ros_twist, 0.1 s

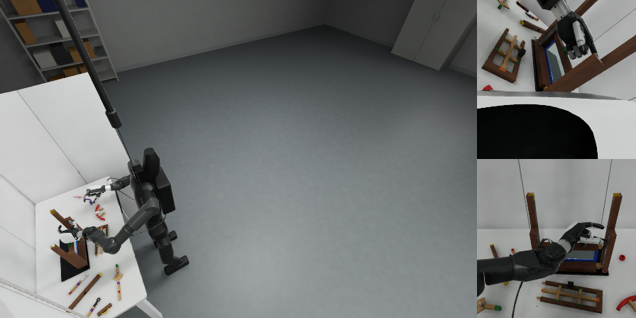R 404 -261 164, 54 80 -26, 67 -21 71, 43, tips -61 120 175, -55 187 167, -41 122 106, -58 127 97, -85 124 93. L 554 -114 197, -3 -99 -13, 100 -3 0, 69, tips -4 107 189, -5 197 181, 5 124 115, 24 130 113, 45 130 116. Camera -29 1224 1692, -37 -59 -72, -84 53 0

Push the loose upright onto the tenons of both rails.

right_twist: {linear: {x: 0.000, y: 0.000, z: 0.000}, angular: {x: 0.00, y: 0.00, z: 0.00}}
right_gripper: {position: 0.050}
right_thumb: {thumb_x: 0.000, thumb_y: 0.000, thumb_z: 0.000}
right_index: {index_x: 0.000, index_y: 0.000, index_z: 0.000}
right_middle: {middle_x: 0.000, middle_y: 0.000, middle_z: 0.000}
right_ring: {ring_x: 0.000, ring_y: 0.000, ring_z: 0.000}
right_little: {little_x: 0.000, little_y: 0.000, little_z: 0.000}
left_twist: {linear: {x: 0.004, y: 0.030, z: 0.007}, angular: {x: 0.00, y: 0.00, z: 0.00}}
left_gripper: {position: 0.076}
left_thumb: {thumb_x: 0.000, thumb_y: 0.000, thumb_z: 0.000}
left_index: {index_x: 0.000, index_y: 0.000, index_z: 0.000}
left_middle: {middle_x: 0.000, middle_y: 0.000, middle_z: 0.000}
left_ring: {ring_x: 0.000, ring_y: 0.000, ring_z: 0.000}
left_little: {little_x: 0.000, little_y: 0.000, little_z: 0.000}
